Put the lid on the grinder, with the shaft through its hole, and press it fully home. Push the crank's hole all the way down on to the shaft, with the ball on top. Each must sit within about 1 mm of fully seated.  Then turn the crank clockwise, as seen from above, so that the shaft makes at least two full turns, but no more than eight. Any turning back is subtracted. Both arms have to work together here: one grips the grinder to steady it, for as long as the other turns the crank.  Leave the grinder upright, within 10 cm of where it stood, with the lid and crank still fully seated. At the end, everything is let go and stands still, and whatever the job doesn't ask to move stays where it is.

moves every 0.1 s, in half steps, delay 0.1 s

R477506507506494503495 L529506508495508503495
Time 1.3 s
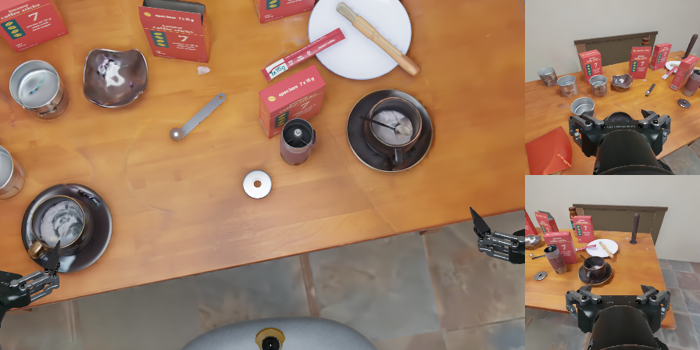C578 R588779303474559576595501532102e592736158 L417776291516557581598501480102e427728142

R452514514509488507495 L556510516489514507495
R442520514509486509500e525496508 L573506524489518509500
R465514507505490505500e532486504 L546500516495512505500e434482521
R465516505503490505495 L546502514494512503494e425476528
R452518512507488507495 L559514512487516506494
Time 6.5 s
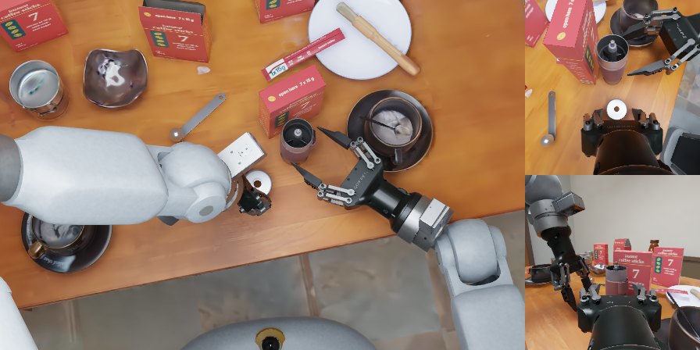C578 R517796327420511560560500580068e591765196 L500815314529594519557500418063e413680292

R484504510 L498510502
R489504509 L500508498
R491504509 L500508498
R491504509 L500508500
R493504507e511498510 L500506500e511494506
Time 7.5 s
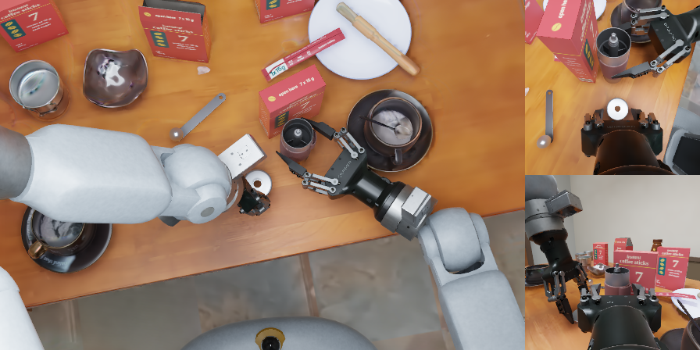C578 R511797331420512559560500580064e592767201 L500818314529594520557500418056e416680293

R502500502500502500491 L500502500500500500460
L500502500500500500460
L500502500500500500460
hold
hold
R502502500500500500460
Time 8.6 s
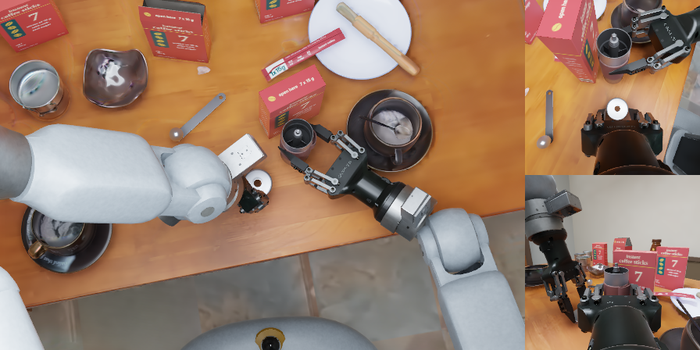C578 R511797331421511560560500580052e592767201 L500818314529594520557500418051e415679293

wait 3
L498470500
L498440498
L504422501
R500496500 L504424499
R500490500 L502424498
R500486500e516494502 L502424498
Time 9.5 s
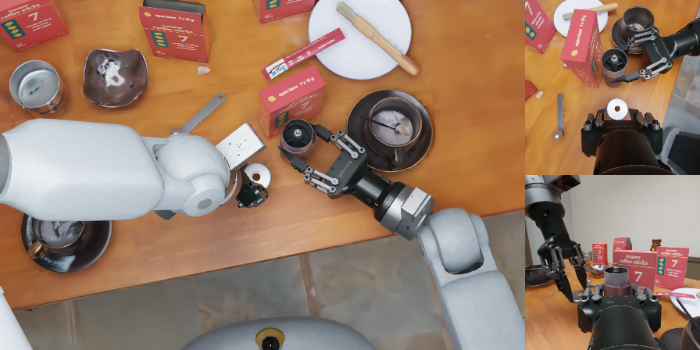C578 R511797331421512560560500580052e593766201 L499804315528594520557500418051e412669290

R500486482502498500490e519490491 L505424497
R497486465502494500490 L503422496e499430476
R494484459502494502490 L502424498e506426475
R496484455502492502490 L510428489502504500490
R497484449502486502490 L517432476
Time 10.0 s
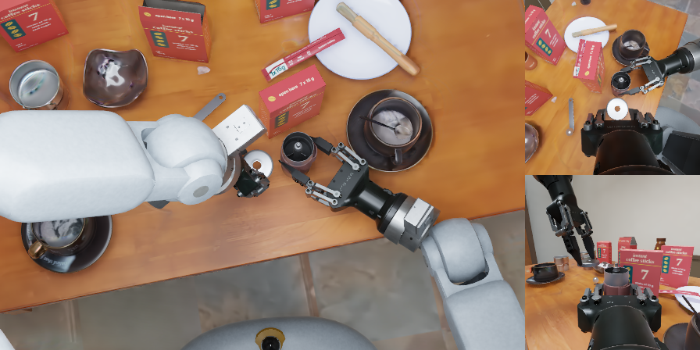C578 R511797324419513557558500582052e596764198 L500785315529594520557500418051e411655284

R498484453504486503490 L522438475
R498484457504488501490 L531464466500508500490e538446491
R496486453502488500490 L543486451500512500490e556452504
R496484453504486503490 L542494443500512502490
R498486473504492503490 L525496465500506502490
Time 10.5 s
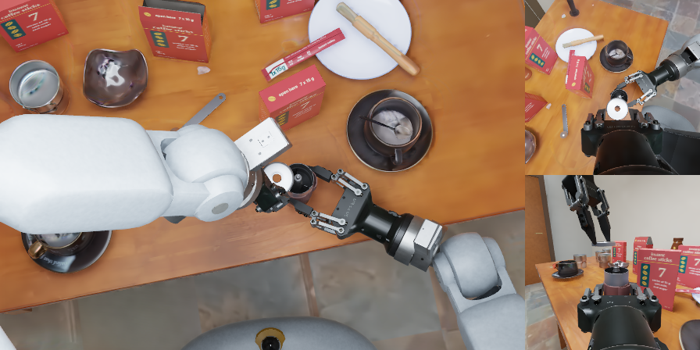C578 R511797311413513547548500588052e601760194 L508776306530594518552500415051e417644282

R500488474502492502490 L522502473500506500490
R497486465502490502490 L524508473e531492510
R497486465502490502490 L525512467500506500490e533496513
R496486473502492502490 L515508476
R497486481504494503490 L512504484
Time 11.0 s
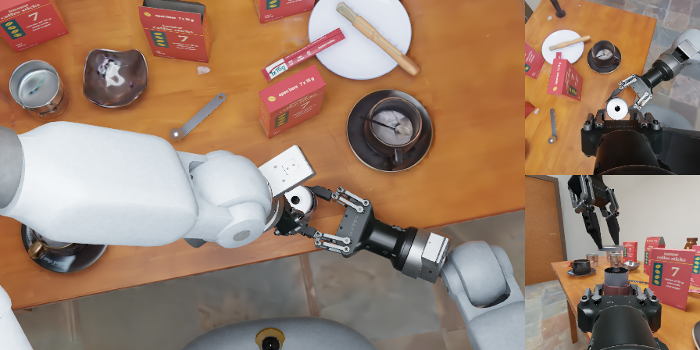C578 R511797303409513540541501591052e605757192 L514778299530594517549500413051e424643285

R496488487 L508508489
R495494489 L501512494
R497496490 L498512498
R497494495 L500506500
R496496499 L500506500
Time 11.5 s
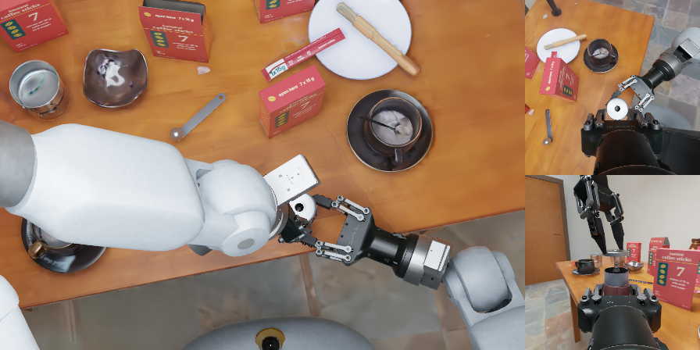C578 R511797300408512538539500592052e606756191 L515780297530594517548500412051e426645287

R496500499 L500508502e491516507
R498502500 L498512500e491520507
R498504500 L500508500
R498504500
R498504500
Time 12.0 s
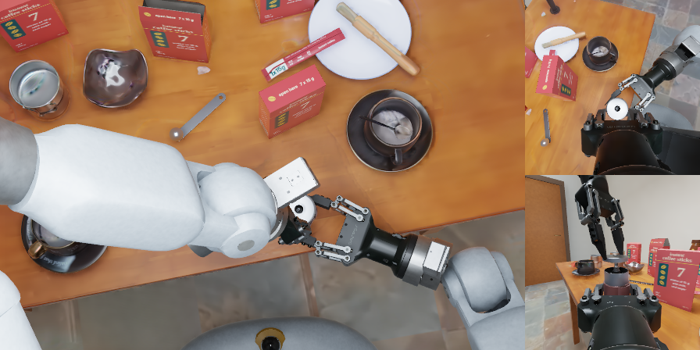C578 R510797300408511539539499592052e605757191 L515782297530594516548500412051e426648288

R500504500
R500504498
R500504498
R500504498
R500504498
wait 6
L500504502
L499508504
L498518502
L498524500
L498522500
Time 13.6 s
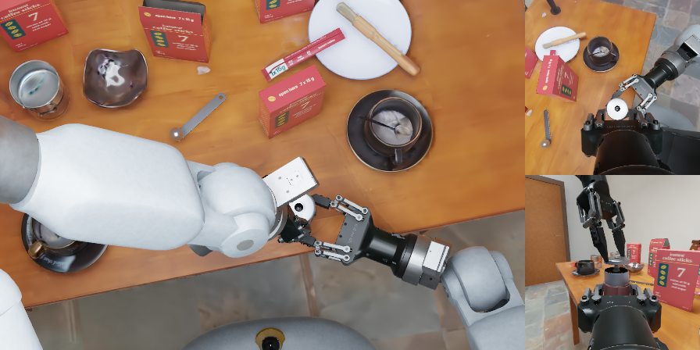C578 R510797300408511539539499592052e605757191 L515784298530594517548500412051e426649289

L500518500e493526509
R500504498 L500516500e489526509
L498514498
L498514500
L498514500
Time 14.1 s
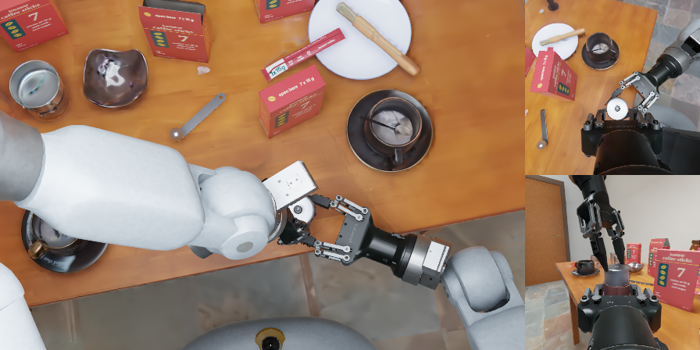C578 R510797300408511539539499592052e605757191 L515788298530594517548501412051e425654291

L498510500
L498508500
L498506500e494510501
L498506500e494510501
L498504500
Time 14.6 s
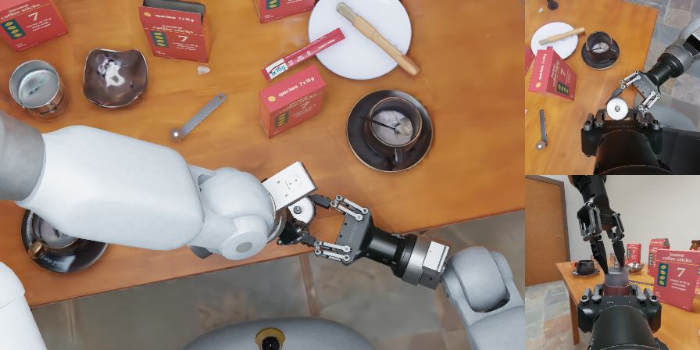C578 R510797300408511539539499592052e605757191 L515789298530594517548501412051e425655291

L498504500
L498504500
R500504498 L498504498
R500504498 L498504500
R500504498 L498504500
R500504498 L496504497
R500504498 L496504497
R500504498 L498504498
R500504498 L498504498
R500504498 L496504497498500500514
R500504498 L496504497498500500512
R500504498 L498504498500500502510
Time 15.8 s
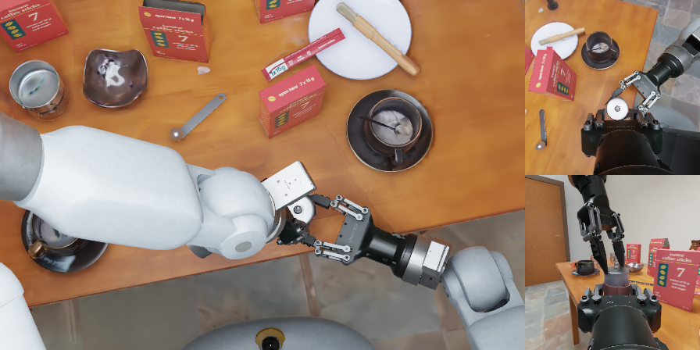C578 R510797300408510539539499592052e605757191 L515789298531594517548500412055e425656291

R500504498 L500500500
R500504498
R500504498
R500504498
R500504498 L492458511
R500504498 L483416522500498500500
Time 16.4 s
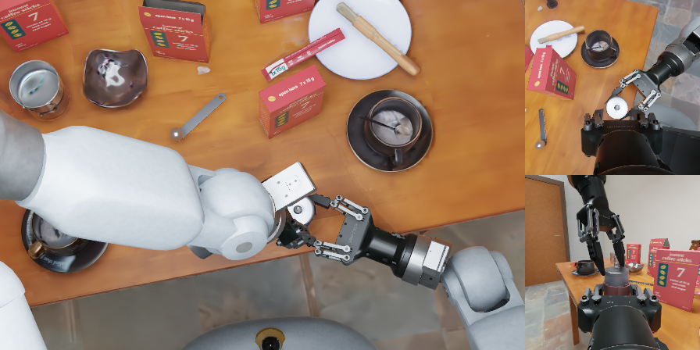C578 R510797300408510539539499592052e605757192 L514789298530594516548500412062e424655291

R500504498 L472438543500494500494
R500504498 L461484549498492502494
R500504498 L451504560500490502495
R500504498 L467500546502494502500e506472487
R500504498 L468504542500494502494e517468490
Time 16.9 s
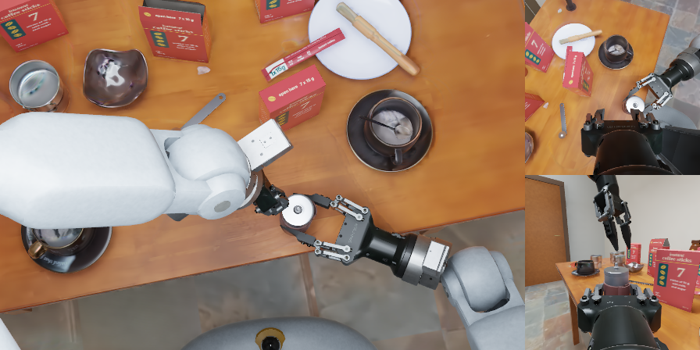C578 R510797300408510539539499592052e605757192 L505780308528594517552500415056e416649284

R500504498 L463506551500492502494
R500504498 L453510566499490504500
R500504498 L470506544500494502500
R500504498 L472514545500494502494e520488503
R500504498 L469522550498494502494e527490508
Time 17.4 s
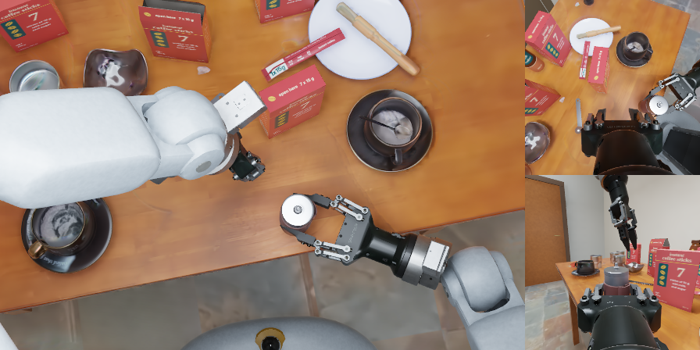C578 R510797300408510539539499592052e605757192 L497782319526595517557499418050e417646283

R500504498 L460520569501492504500
R500504498 L473514551502492502500
R500504498 L478522543500494502494
R500504498 L477530549498494502494e524512517
R500504498 L469534562500492502495e527516522
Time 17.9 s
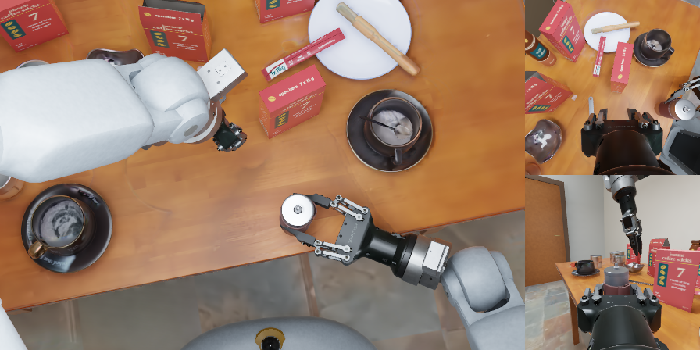C578 R510797300408510539539499592052e605757192 L490787331523596517561499421042e420647285

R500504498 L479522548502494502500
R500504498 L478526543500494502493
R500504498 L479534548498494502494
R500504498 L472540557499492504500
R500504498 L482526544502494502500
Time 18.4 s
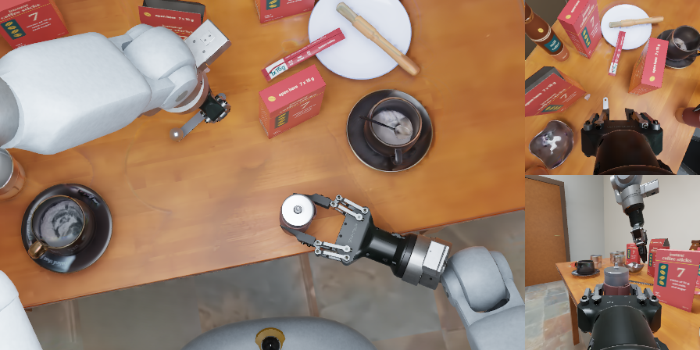C578 R510797300408510539539499592052e605757192 L484795343521596517566499425034e425653290

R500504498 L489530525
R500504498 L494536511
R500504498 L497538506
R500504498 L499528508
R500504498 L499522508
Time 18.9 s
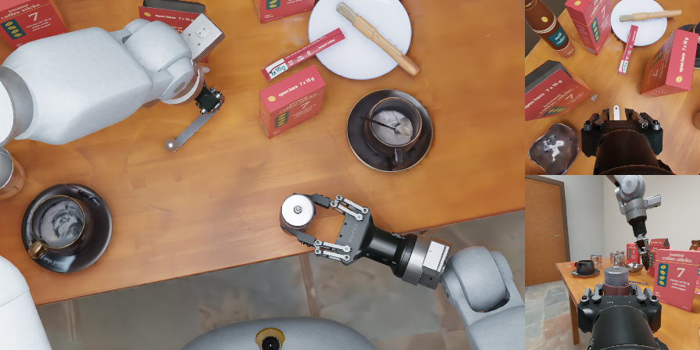C578 R510797300408510539539499592052e605757192 L482803348520596518568500426034e426659293

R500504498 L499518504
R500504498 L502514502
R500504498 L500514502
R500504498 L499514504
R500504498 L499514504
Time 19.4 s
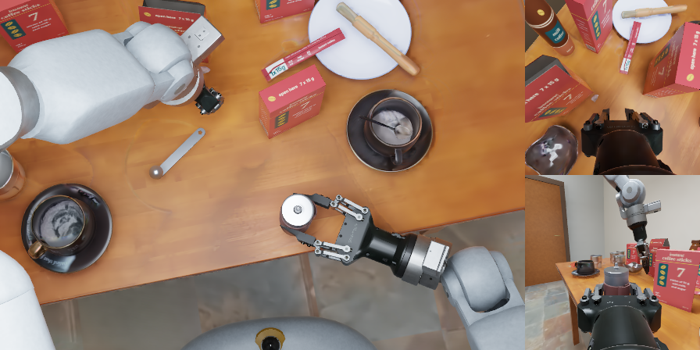C578 R510797300408510539539499592052e605757192 L481807349520596518568500426034e427662295

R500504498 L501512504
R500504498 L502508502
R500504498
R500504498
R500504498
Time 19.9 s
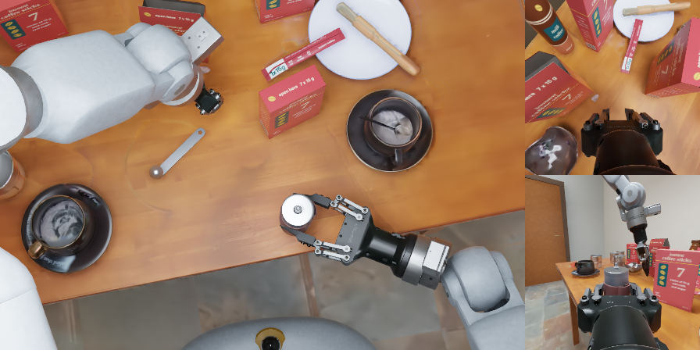C578 R510797300408510539539499592052e605757192 L481809350520596518568500426034e427664295

R500504498
R500504498
R500504498
R500504498
R500504498
R500504498
R500504498
R500504498
R500504498
R500504498 L485502474500498500500
R500504498 L474504454500496500500
R500504498 L471504444496494499500
R500504498 L489502466
R500504498 L489500476
R500504498 L487500476500498500500
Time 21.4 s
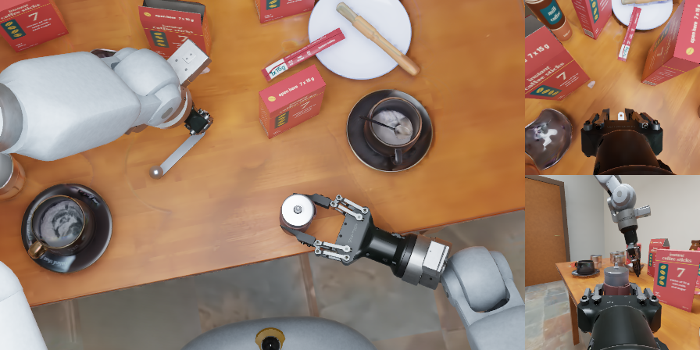C578 R510797300408510539539499592052e605757192 L477810342519596518569500428034e422662293

R500504498 L484500472
R500504498 L491500477500498500500
R500504498 L492500483
R500504498 L494500485
R500504498 L494498487
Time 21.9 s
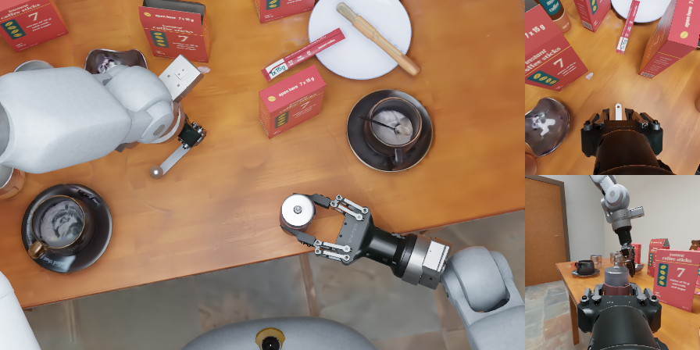C578 R510797300408510539539499592052e605757192 L474810337519596519570500429034e420661291

R500504498 L493498489500498500500
R500504498 L493498489
R500504498 L493498489
R500504498 L497498494
R500504498
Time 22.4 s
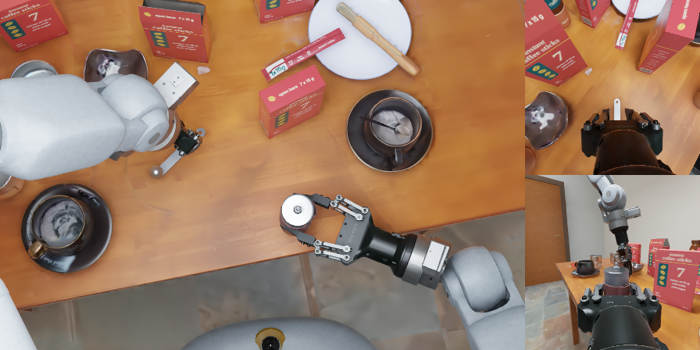C578 R510797300408510539539499592052e605757192 L472810334519597519571500429034e418661291

R500504498
R500504498
R500504498
R500504498
R500504498
R500504498
R500504498
R500504498
R500504498
R500504498
R500504498
R500504498 L500514500500498500493
R500504498 L502526500500500500493
R500504498 L500530498500502500495
R500504498 L500522502
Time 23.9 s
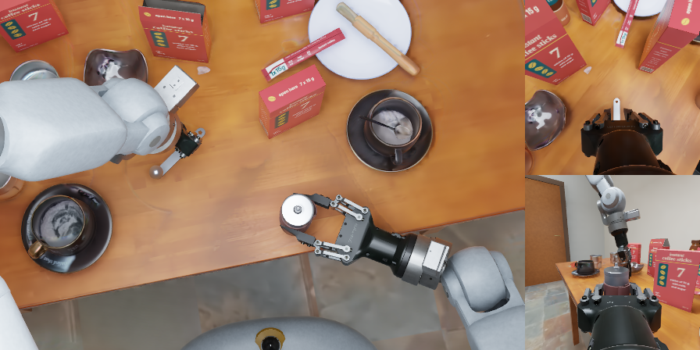C578 R510797300408510539539499592052e605757192 L473812334519596519571500430028e418662291

R500504498 L500518502
R500504498 L500516500
R500504498 L500516500
R500504498 L500514500
R500504498 L500512502
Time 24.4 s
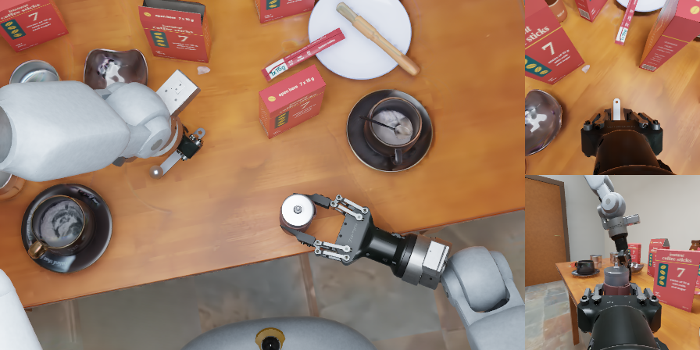C578 R510797300408510539539499592052e605757192 L473817334519596519571500430027e419666292

R500504498 L498510502
R500504498 L498508500500502502495
R500504498 L498508500500502502495
R500504498 L498506500500500500475e492510499
R500504498 L498504500500500500477e490510499
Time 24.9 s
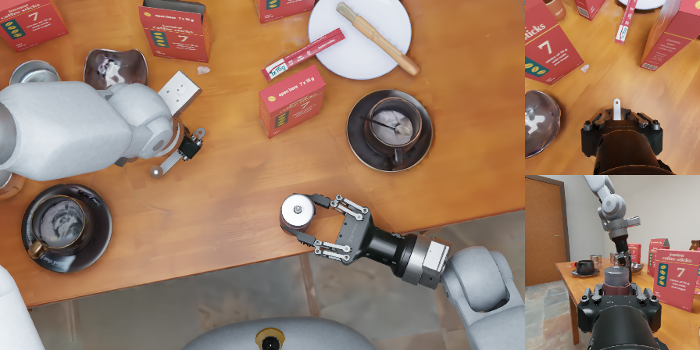C578 R510797300408510539539499592052e605757192 L473818334519596519571500429019e420667293

R500504498 L498504498498500500486
R500504498 L498504498498502502486
R500504498 L498502500500500502486
R500504498
R500504498 L501502496
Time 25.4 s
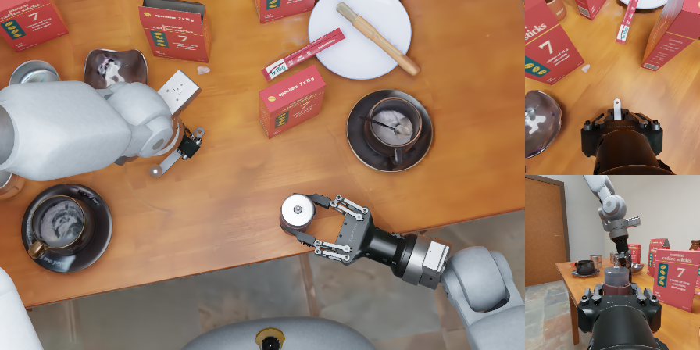C578 R510797300408510539539499592052e605757192 L473818335518596519571501429015e419667293

R500504498 L501502496
R500504498 L501502496
R500504498 L501502496
R500504498 L501502496
R500504498 L501502496
R500504498 L501502496
R500504498 L501502496
R500504498 L501502496
R500504498 L501502496
R500504498 L501502496
R500504498 L501502496
R500504498 L503456494
R500504498 L503410492
R500504498 L521388491502512498490
R500504498 L540396471502520498490e489428464
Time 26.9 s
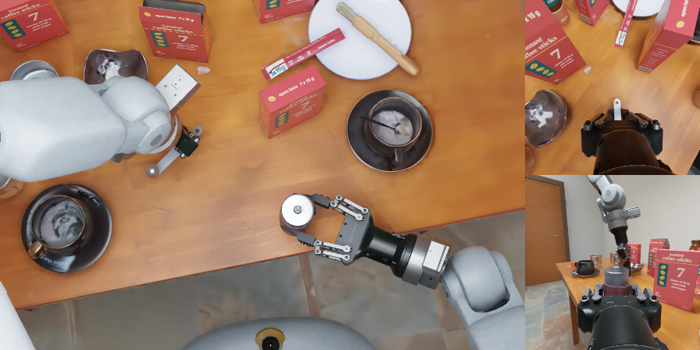C578 R510797300408510539539499592052e605757192 L473808333518597518570500429015e417660289

R500504498 L553410451500526500490
R500504498 L562414448500530498490
R500504498 L564418444502532498490
R500504498 L562420446502530500490e534428470
R500504498 L558440447502526500490e543438478
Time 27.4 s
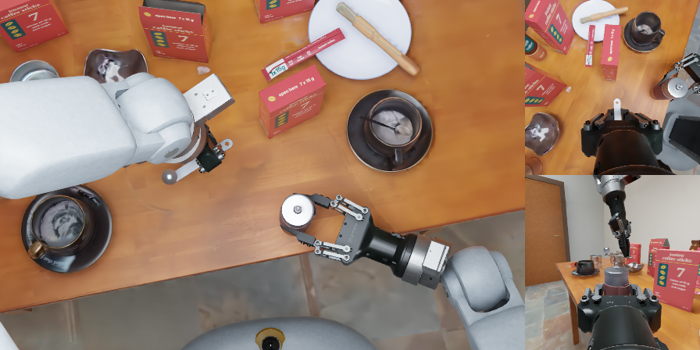C578 R510797300408510539539499592052e605757192 L487786320523597513551499414015e418644282

R500504498 L551458454502522500490
R500504498 L547468454500520500490
R500504498 L530476476502512500490
R500504498 L532488474502512500490
R500504498 L541494465502514500490e534486503
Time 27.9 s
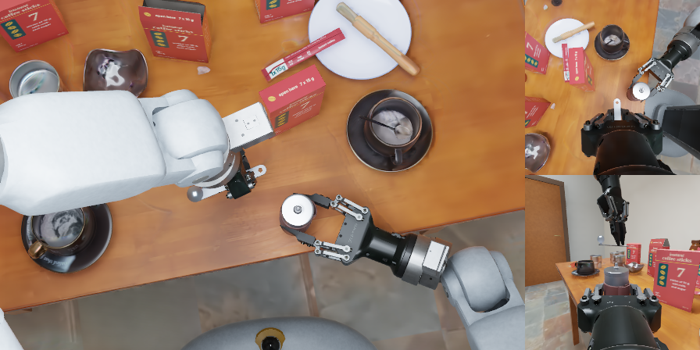C578 R510797300408510539539499592052e605757192 L498778309524597509536500407015e426635279

R500504498 L546494462500514500490e534488505
R500504498 L534494472502510500490
R500504498 L527500480502506498490
R500504498 L523508481
R500504498 L518508486500504500490
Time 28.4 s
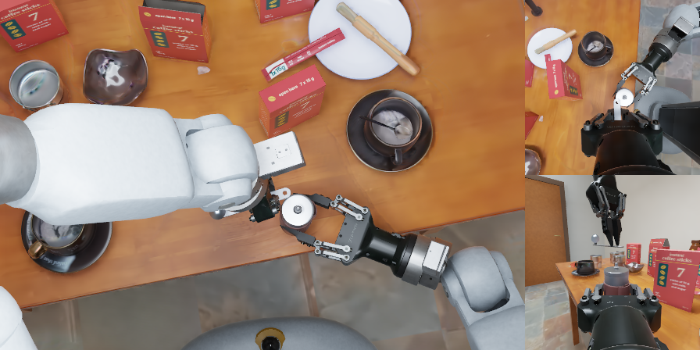C578 R510797300408510539539499592052e605757192 L506778301525597507528500404015e431634281

R500504498 L515506492
R500504498 L513504496
R500504498 L510502497502502498490e495512507
R500504498 L510502497e493512507
R500504498 L509502495
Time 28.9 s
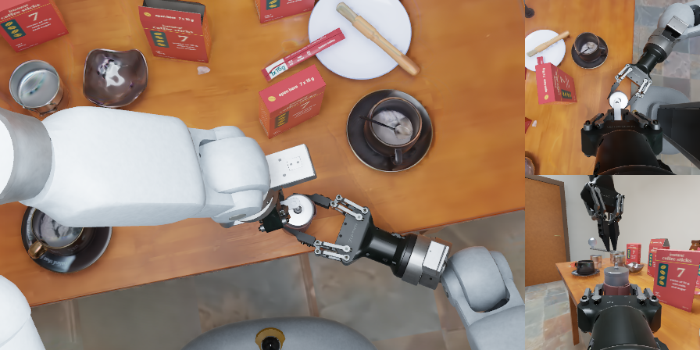C578 R510797300408510539539499592052e605757192 L510780298526596506526499403015e434636283

R500504498 L511502495502502500490
R500504498 L508500497
R500504498 L506498503
R500504498 L503498505
R500504498 L503498505
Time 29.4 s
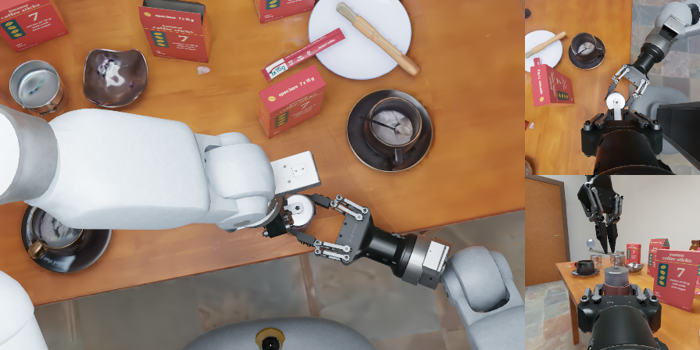C578 R510797300408510539539499592052e605757192 L511781297525596506525500403015e434637284

R500504498 L503496506
R500504498 L503496506
R500504498 L501498504
R500504498 L501498504
R500504498
R500504498
R500504498
R500504498
R500504498
R500504498
R500504498 L500504502
R500504498 L500508502
R500504498 L500516502
R500504498 L498520500
R500504498 L498516500e488524513
R500504498 L498514500e486524512
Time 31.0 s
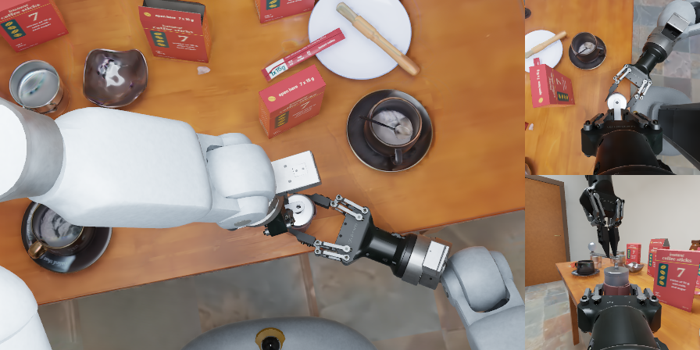C578 R510797300408510539539499592052e605757192 L511783297526596507525500403015e435639286

R500504498 L498512500
R500504498 L498514500
R500504498 L496514499
R500504498 L496512501
R500504498 L496508501
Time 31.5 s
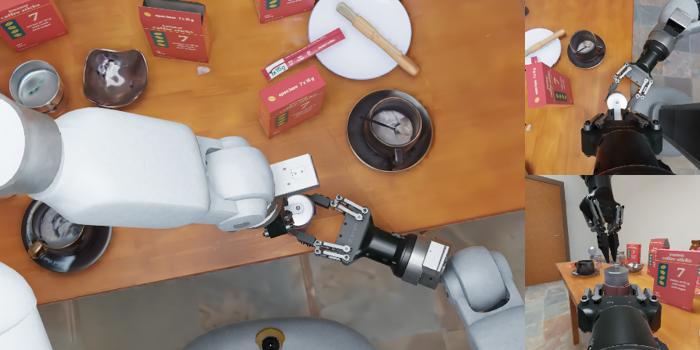C578 R510797300408510539539499592052e605757192 L511786297526596507525500403015e434642287

R500504498 L496506499
R500504498 L496506499e494510503
R500502498 L496506499
R500502498 L496506499
R500504498 L496506499
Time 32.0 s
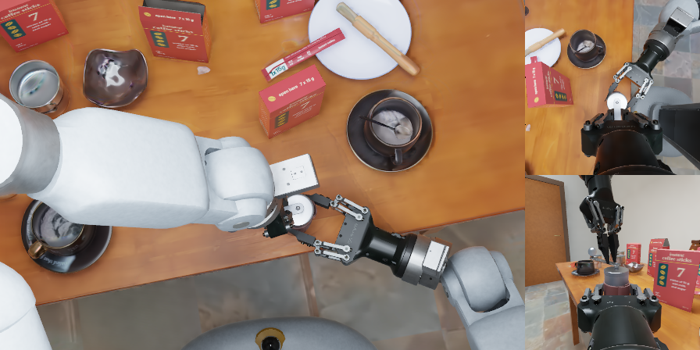C578 R510797300408510539539499592052e605757192 L511786297526596507525500403015e433643288

R500504498 L496506499
R500502498 L496506499
R500502498 L496506499
R500504498 L496506499
R500504498 L496506499
R500502498 L496506499
R500502498 L496506499
R500504498 L496506499500500502516
R500504498 L496506499500500502516
R500502498 L496504499500500500513
R500504498
R500504498
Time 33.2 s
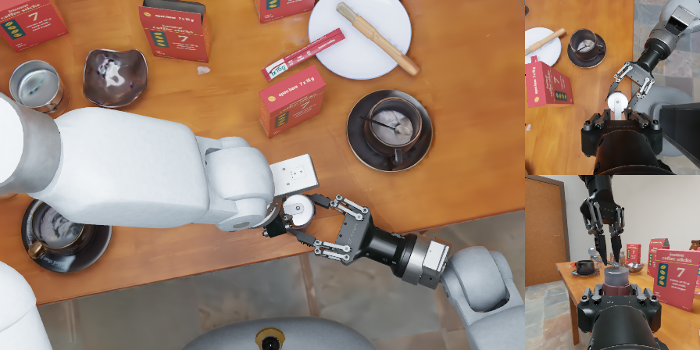C578 R510797300408510539539499592052e605757192 L511787298526596507525500403029e433643288

R500504498
R500504498
R500504498 L494492497504500484511
R500504498 L486484496508498469511
R500504498 L474490486509496465507
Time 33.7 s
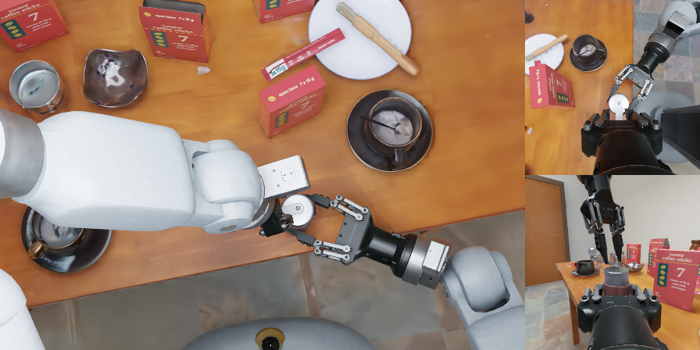C578 R510797300408510539539499592052e605757192 L511785298534594510525501403036e426645286

R500504498 L474496482509498465500
R500504498 L472500482507498465500e383556456
R500504498 L472502484507496465500e386564448
R500504498 L474502486507494465500
R500504498 L474502486507496465500
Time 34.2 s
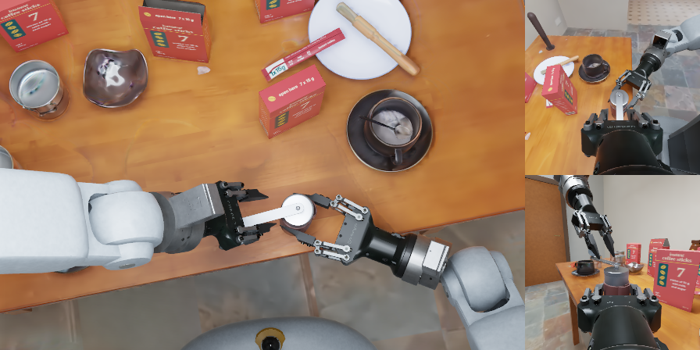C578 R510797300408510539539499592052e605757192 L505783297562576520527503404040e398657275

R500504498 L473502490509496465500
R500504498 L471504494509496465500
R500504498 L470504496509496467500e443566446
R500504498 L472508500508496475500e456558454
R500504498 L478506501505496480500
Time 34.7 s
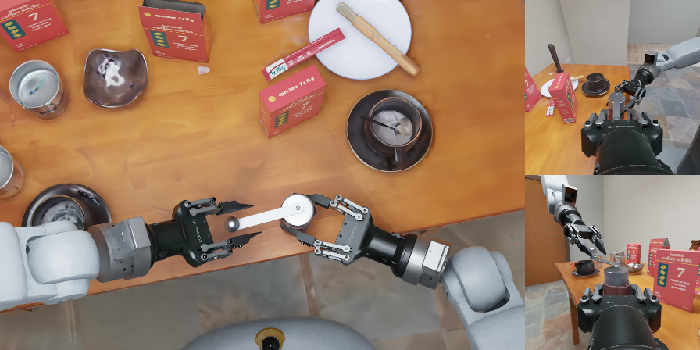C578 R510797300408510539539499592052e605757192 L499782294582550526530502405040e381671262

R500504498 L488504502502498488500
R500504498 L488504502503498490500
R500504498 L488500500506498487500
R500504498 L484502502504498484500e478544467
R500504498 L483504504504498484500e477548462
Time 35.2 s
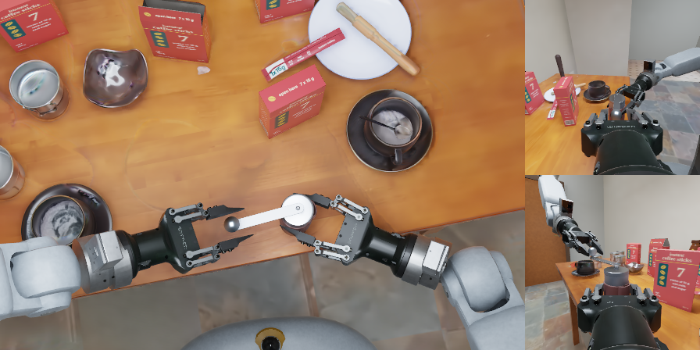C578 R510797300408510539539499592052e605757192 L497782293588539529531501405040e378678258

R500504498 L487504506506498489500
R500504498 L494504503
R500504498 L497500504e495506491
R500504498 L497498504e495504491
R500504498
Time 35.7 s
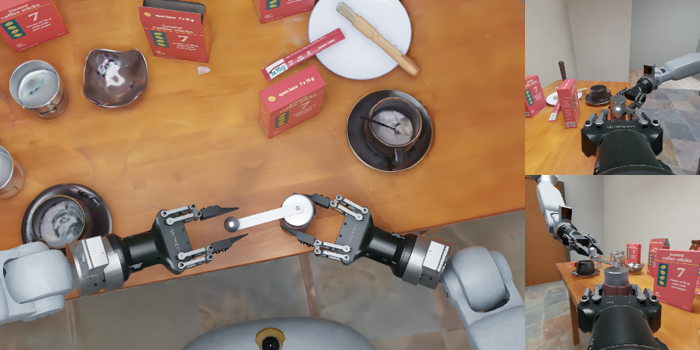C578 R510797300408510539539499592052e605757192 L495783293590531531532501405040e374685252

R500504498
R500504498
R500504498
R500504498
R500504498
R500504498
R500504498
R500504498
R500504498
R500504498 L500502498498500500495
R500504498 L500502498498500500495
R500504498 L500502498500500500495
R500504498 L500500498500500500495e494510487
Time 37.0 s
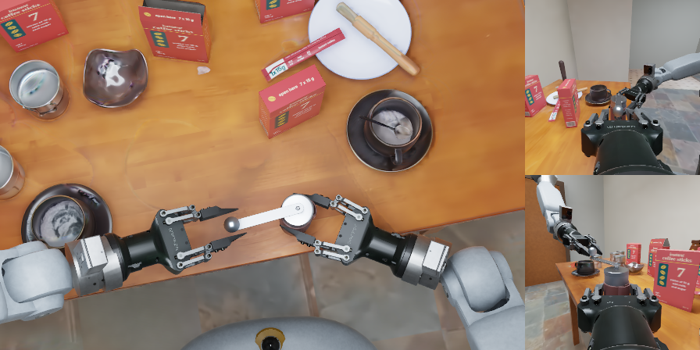C578 R510797300408510539539499592052e605757192 L494783293590531530532501405036e374685252

R500504498 L500500500500500500495e494508487
R500504498 L502498500500500500495
R500504498 L502500498500500500495
R500504498 L502498500500500500495
R500504498 L502498498500500498495
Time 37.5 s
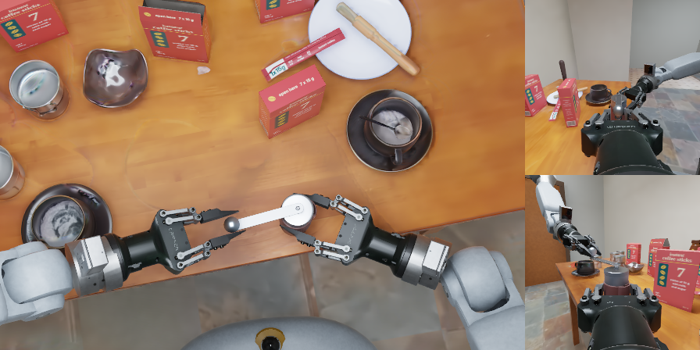C578 R510797300408510539539499592052e605757192 L494783293590531531532501405028e374686251

R500504498 L500498498500500500495
R500504498 L500502500500500500495
R500504498 L500500500500500500495
R500504498
R500504498
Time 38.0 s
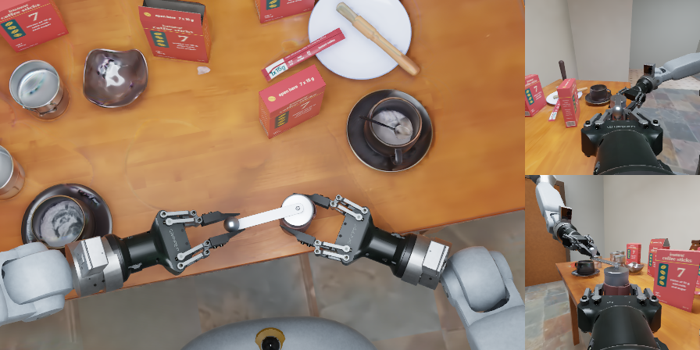C578 R510797300408510539539499592052e605757192 L494783293590531531532501405023e373686250

R500504498
R500504498 L500500500500500500508
R500504498
R500504498 L498500530
R500504498 L498500560
R501504496 L497496582e506514515
